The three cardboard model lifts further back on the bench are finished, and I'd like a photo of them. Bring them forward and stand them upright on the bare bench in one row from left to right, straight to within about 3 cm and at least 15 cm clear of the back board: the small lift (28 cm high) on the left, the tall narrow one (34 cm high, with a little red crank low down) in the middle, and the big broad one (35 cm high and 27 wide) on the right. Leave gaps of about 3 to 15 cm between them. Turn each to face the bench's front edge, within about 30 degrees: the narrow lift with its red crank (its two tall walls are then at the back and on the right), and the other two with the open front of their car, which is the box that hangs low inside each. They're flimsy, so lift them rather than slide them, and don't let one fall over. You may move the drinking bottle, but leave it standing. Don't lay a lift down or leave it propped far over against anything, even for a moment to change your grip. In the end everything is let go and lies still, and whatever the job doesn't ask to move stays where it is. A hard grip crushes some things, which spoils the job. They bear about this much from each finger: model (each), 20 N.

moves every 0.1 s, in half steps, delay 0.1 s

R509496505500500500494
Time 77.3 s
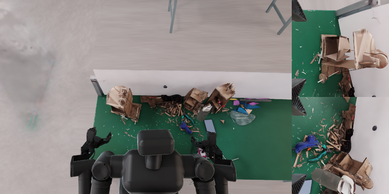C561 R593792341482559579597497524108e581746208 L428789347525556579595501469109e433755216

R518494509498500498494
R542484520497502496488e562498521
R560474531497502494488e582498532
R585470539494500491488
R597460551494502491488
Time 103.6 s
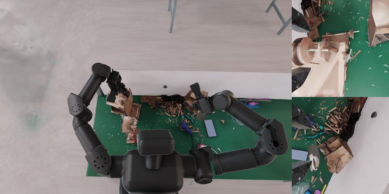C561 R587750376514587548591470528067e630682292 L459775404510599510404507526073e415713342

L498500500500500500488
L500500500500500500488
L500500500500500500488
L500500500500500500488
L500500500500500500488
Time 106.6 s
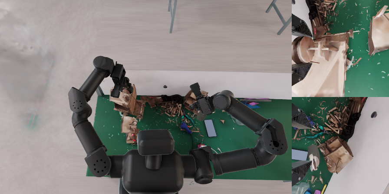C561 R587750376514587548591470528067e630682292 L468758403510599510403508524055e418702343

L613484484500496502500
L615502472
L616502463500500500500
L616498453
L615492447
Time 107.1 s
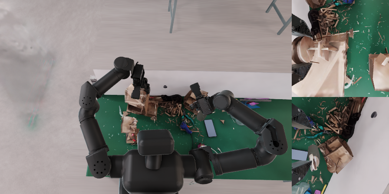C561 R587750376514587548591470528067e630682292 L499752396509599510402507521055e431697347

L610490442
L607490436
L598494426502500500500
L588496417502496500500
L568502406500492500500
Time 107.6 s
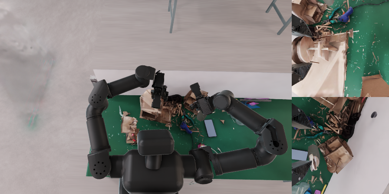C561 R587750376514587548591470528067e630682292 L526751380509599511402507519055e442693348

L555506398500490500500
L540520396500490500500
L534532395500490500500
L522550409500494500500
L514560425502498500500
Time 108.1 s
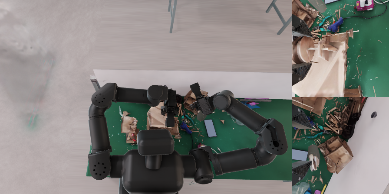C561 R587750376514587548591470528067e630682292 L538755358508599511401507508055e447690348

L508566450
L505566465498500500500e514542512
L501556482e508544511
L502548486
L503532491
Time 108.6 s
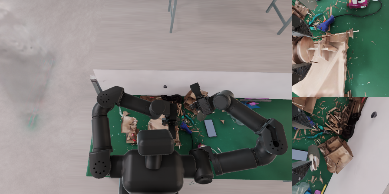C561 R587750376514587548591470528067e630682292 L540771346508599512400507507055e450696350

L501522494
L502510498
L502504498
hold
hold
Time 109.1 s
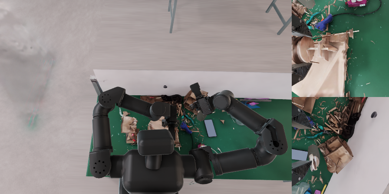C561 R587750376514587548591470528067e630682292 L540774345507599511400507507055e451698350

L502500500502500500531
L502500500502500500531
L500500498500500500524
L500500500500500500509
hold
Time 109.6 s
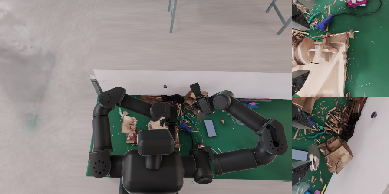C561 R587750376514587548591470528067e630682292 L541774345508599512400507507085e451698350

hold
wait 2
R505506505502504500505 L500490498
R508512511504508501505 L498478498
R520530521509518503500 L495448495
R531540530511526504500 L491426495
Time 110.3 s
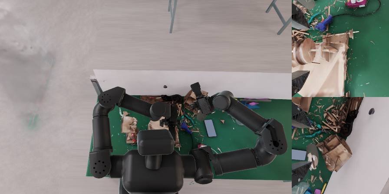C561 R589751379516585551593469522071e631684292 L540771344507599511400506507086e449697350

R538558536513534506500 L466426514505490493500e446482492
R546564545519542507500 L436436532508482489500e409490488
R545572541517542507500 L412466546508482487500
R545570540515542508500 L402492556508484489500
R542564536515538506500 L396508559507484491500
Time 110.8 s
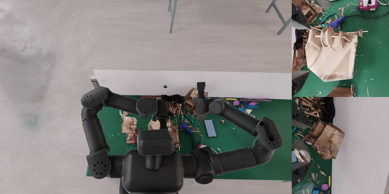C561 R600763392530576558595475483071e633691295 L526757351513597518401514497086e432694346

R542562536515536504500 L396516559505484491500
R533556527509528505500 L396516559504484489500e388546447
R528548524507520503500 L396516559504484489500e395550440
R517530520504512501500 L396516559504484489500
R510522511502506500500 L396512561506482489500
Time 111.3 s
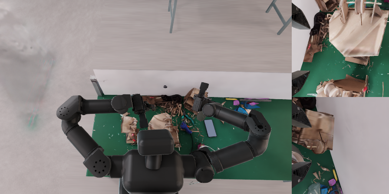C561 R608774400541571557589483457071e630694304 L502760366519595525404523486086e405702334

R503508508 L392512562505480491500
R500504502 L392510562505482491500
L391508564506482489500e448532429
L391508564506480489500e457532432
L398506559504480489500
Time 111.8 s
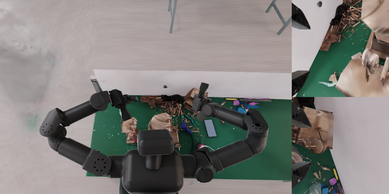C561 R610777401543570556587483455071e629694306 L473762383524591535410534473086e387709314

L405504553504482489500
L422502545505486491500
L435504537503488495500
L457502523504492497500
L472502515502494498500
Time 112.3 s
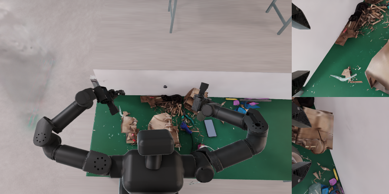C561 R610777402543570556587483455071e629694306 L454763395526587542417542464086e381711305

L487502506
L492502503
L496502501
hold
hold
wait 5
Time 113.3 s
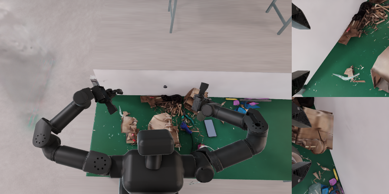C561 R610777402543570556587483455071e629694306 L451763396526587543418543463086e381711303

R503506506
R507514509
R517526516
R522536523
R524540525
R524540523
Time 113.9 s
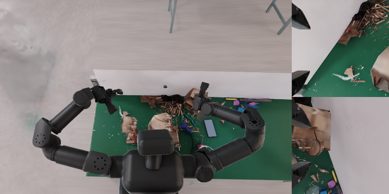C561 R613782406542570557588484455071e628695309 L451763396526587543418543463086e381711303

R519532517498500500494
R514522512498500500494
R509514507500500500488
R505510503500500500488
R502506500498500500488
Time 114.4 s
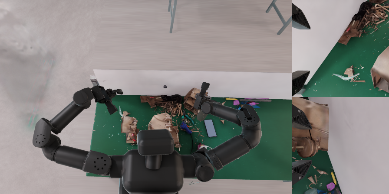C561 R616788410542571557588484455063e626696313 L451763396526587543418543463086e381711303

R500502500500500500488
R500500500500500500488
R500502498500500500488
R500502498498500500488
R500500498500500500488
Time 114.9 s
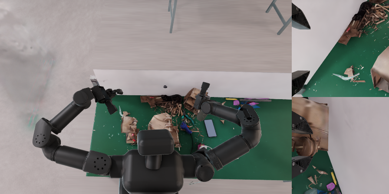C561 R617789411542571557588484455046e626696313 L451763396526587543418543463086e381711303

R500498500500500500488
R500500500500500500488
R500500500500500498494
R500500500500500498494
R502494500500500500494
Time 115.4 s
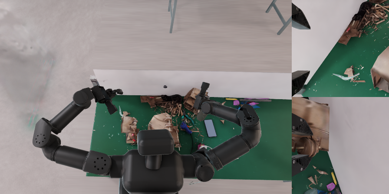C561 R616789410542571557588483455040e625696313 L451763396526587543418543463086e381711303

R502488500500500500504
R500476500
R498470498
R500470500
R500474502
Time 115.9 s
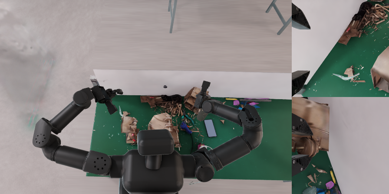C561 R616785410542571557588483455040e626695312 L451763396526587543418543463086e381711303

R498486502
R498494500
hold
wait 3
R496488501
R494480501
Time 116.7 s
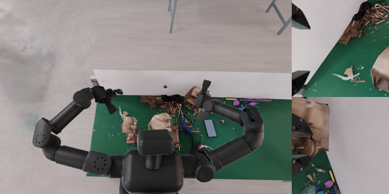C561 R616782410543571557588483455040e627694310 L451763396526587543418543463086e381711303

R482456503
R474438502500498500500
R446420504502486502500
R425414502502476502500
R407432501502470500500
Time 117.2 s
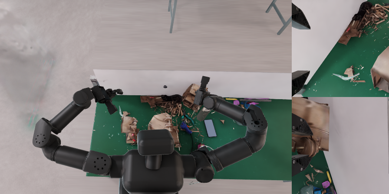C561 R608769410539571558590483461040e626689309 L451763396526587543418543463086e381711303

R395452502504466499500
R385476500502464500500
R381484501500468500500
R378498499500474500500
R376508499500478500500e461492551
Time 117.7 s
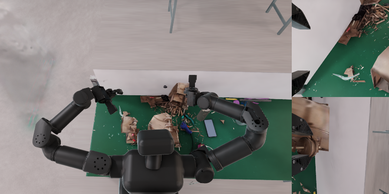C561 R581760410521570568598483487040e622683311 L451763396526587543418543463086e381711303

R373516494498478500500e456498556
R373514494498478500500
R375510493498476500500
R375508493500474500500
R377504491500474500500
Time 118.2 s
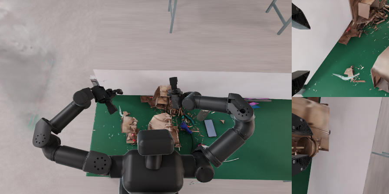C561 R549762409507570571598483507040e610680324 L451763396526587543418543463086e381711303

R377502491498472500500
R377502493500470502500
R381506492500470500500
R389526487500470500500
R393540487500468500500e451528538
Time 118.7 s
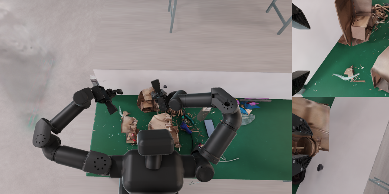C561 R518763407488570570593483533040e595678333 L451763396526587543418543463086e381711303

R423566484498474500500e465544538
R445580486498480500500
R472584490496488501500
R487580492496494501500
R495564497
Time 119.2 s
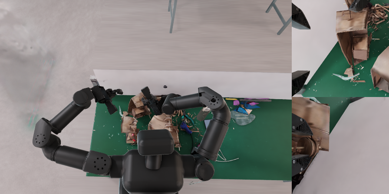C561 R502777404475570567585483550040e587686340 L451763396526587543418543463086e381711303

R497554494498498498500
R498536498
R500524498
R500512500
R502506502
